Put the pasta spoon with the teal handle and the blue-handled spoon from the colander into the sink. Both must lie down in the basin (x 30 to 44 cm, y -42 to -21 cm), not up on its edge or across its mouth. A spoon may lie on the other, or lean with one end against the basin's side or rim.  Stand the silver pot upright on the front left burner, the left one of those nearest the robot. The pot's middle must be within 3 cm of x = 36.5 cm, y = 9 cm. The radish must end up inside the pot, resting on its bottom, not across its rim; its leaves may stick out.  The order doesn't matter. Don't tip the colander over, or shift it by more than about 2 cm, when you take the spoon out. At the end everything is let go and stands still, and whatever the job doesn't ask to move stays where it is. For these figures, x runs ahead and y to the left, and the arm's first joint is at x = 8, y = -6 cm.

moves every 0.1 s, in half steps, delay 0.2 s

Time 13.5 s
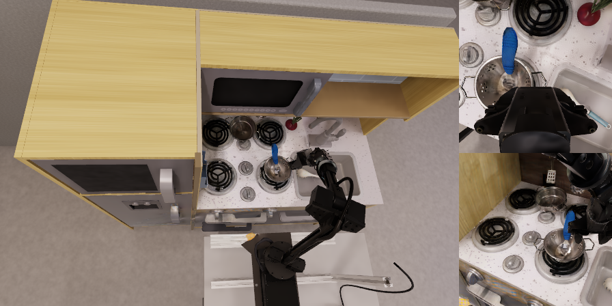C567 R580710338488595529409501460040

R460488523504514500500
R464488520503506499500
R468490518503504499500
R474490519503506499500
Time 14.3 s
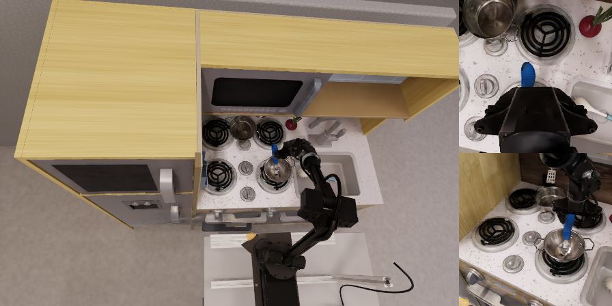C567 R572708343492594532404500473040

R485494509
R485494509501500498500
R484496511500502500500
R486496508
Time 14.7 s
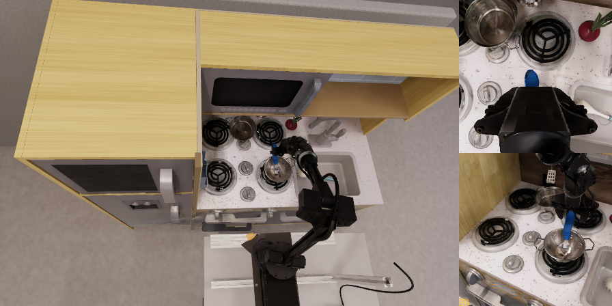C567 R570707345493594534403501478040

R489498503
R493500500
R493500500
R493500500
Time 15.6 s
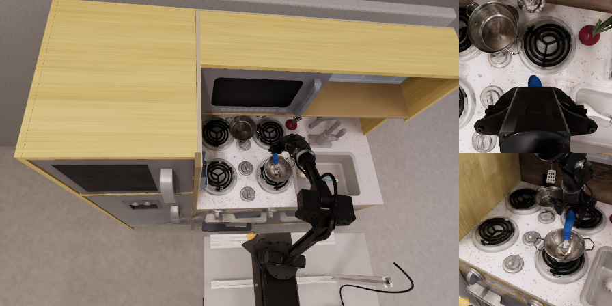C567 R569707346493594535403501477040

R496520507
R494540513
R492548514
R493544512
R495532511502500501495
R498524508502500501495
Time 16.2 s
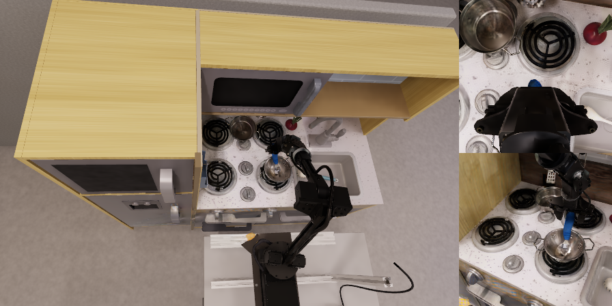C567 R568715349494594534403502477039

R500512504500500500495
R501504503500500500495
R499500502502500501495
R499500502502500501495
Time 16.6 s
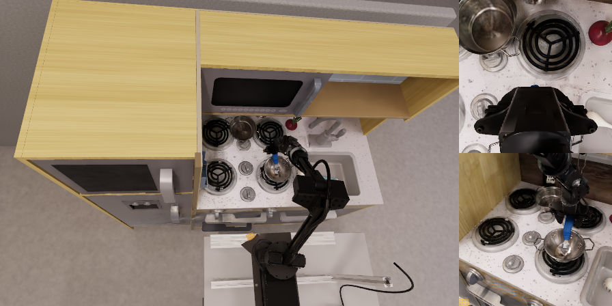C567 R567717350493594534403501477033

R500500500500500500495
R500500500501500498495
R500500500500500500495
R500500500500500500495
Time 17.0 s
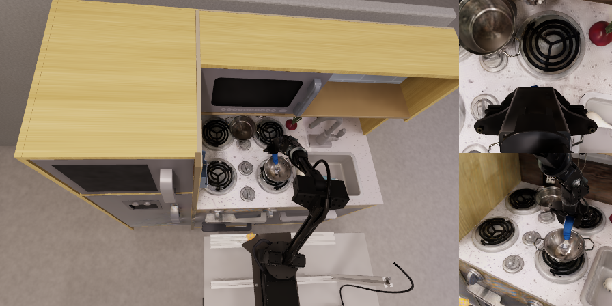C567 R567717350493594534403501477026

R501500498500500500495
R500500500500500500495
R500500500500500500495
R500500500500500500495
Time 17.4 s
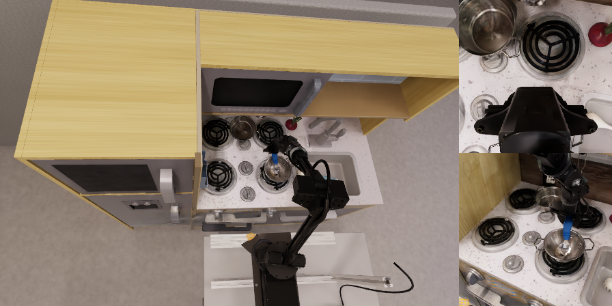C567 R567717350493594535403502477022

R511474497500502500508
R521450496
R536438491493506500500
R545432495491512499500
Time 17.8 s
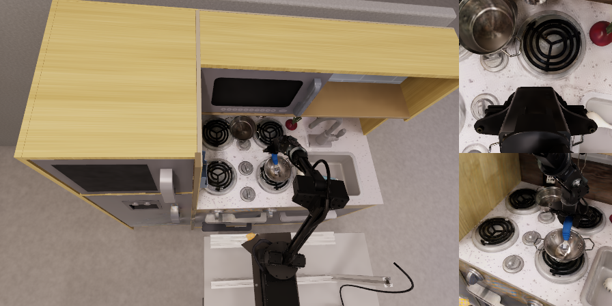C567 R567715348492595530403500475022

R536456499497510498500
R520478503503506499500
R507492500
R506492499
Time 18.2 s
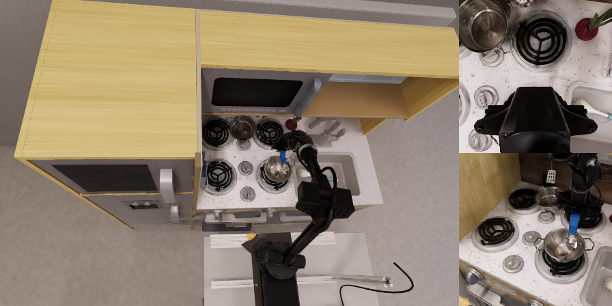C567 R572709348494596528402500479022

R506492499
R506492499
R504494500
R503496499
hold
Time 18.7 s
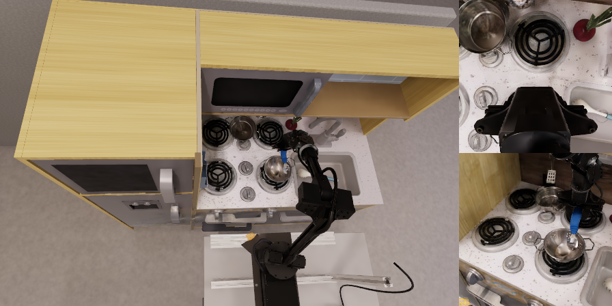C567 R572708348494596529402500480022

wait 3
R522496499495504504500
R544492497490510505500
R568496497489516507500
R573508491486516508500
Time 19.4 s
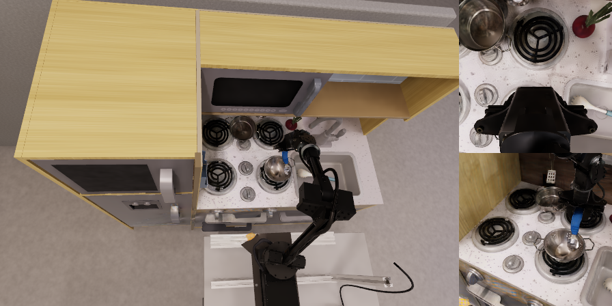C567 R577705347493597525401497484022

R573522488486518508500
R569538486483518508500
R564550488482516510500
R560554490484516511500
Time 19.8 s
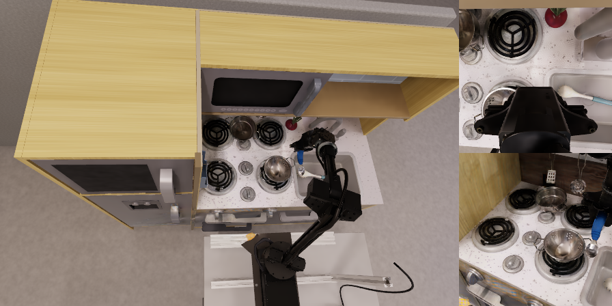C567 R590708345491598517400491495022

R555560491484518511500
R551562489483516508500
R547566489482516510500
R544570489482516510500
